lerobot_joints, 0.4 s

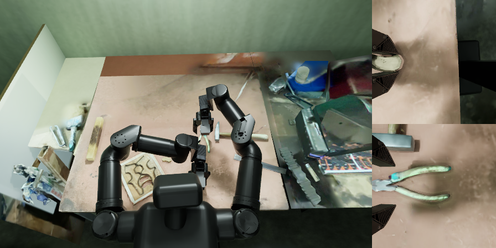R joints 81 -165 -73 -38 1 -68 73, 541 -130 65, 0 0 -100, 1 100 0, 61. L joints 84 171 75 -105 10 0 -76, 243 -95 20, -23 1 -97, 6 100 0, 28. Camera -124 -49 1155, 55 1 -83, -1 -100 -2
{"right_j1.pos": 80.7, "right_j2.pos": -164.5, "right_j3.pos": -72.7, "right_j4.pos": -38.2, "right_j5.pos": 1.2, "right_j6.pos": -68.1, "right_j7.pos": 72.6, "right_grip.pos": 60, "left_j1.pos": 84.3, "left_j2.pos": 170.8, "left_j3.pos": 75.5, "left_j4.pos": -105.4, "left_j5.pos": 10.5, "left_j6.pos": -0.2, "left_j7.pos": -76.2, "left_grip.pos": 28}

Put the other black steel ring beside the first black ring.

{"right_j1.pos": 80.7, "right_j2.pos": -164.5, "right_j3.pos": -72.7, "right_j4.pos": -38.2, "right_j5.pos": 1.2, "right_j6.pos": -68.1, "right_j7.pos": 72.6, "right_grip.pos": 60, "left_j1.pos": 83.2, "left_j2.pos": 170.0, "left_j3.pos": 78.6, "left_j4.pos": -106.7, "left_j5.pos": 12.1, "left_j6.pos": 0.7, "left_j7.pos": -79.2, "left_grip.pos": 0}
